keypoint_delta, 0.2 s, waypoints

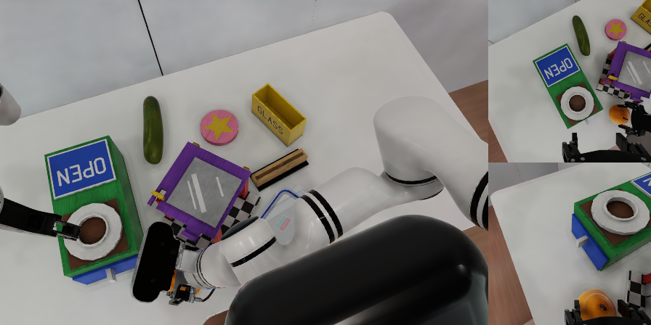R -118 696 96, -41 91 7, 15 -1 99, 63. L -256 477 123, 1 100 9, 99 0 -15, 63. Camera 767, 0 91 41, 100 0 0

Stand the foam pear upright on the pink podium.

R499502499506499538494500460 L500500500499500500499500500
